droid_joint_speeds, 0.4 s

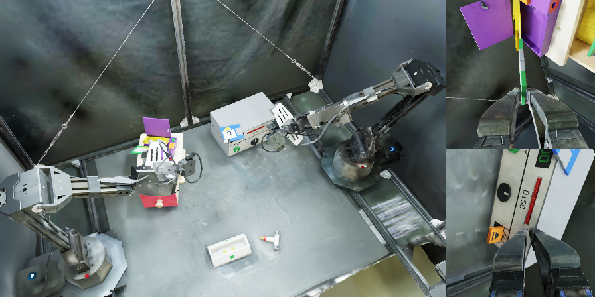R joints -20 -23 56 -56 37 -7, 205 -233 132, 63 29 -72, 63 35 70, 0. L joints 0 -7 35 62 82 -8, 195 212 214, 88 9 -47, -47 29 -83, 5. Camera -480 242 1075, 56 -24 -80, -39 -92 0

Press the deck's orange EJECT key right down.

[-0.03, -0.01, 0.05, 0.09, 0.13, 0.15, 1.00, 0.00, 0.00, 0.00, 0.00, 0.00, 0.00, 1.00]
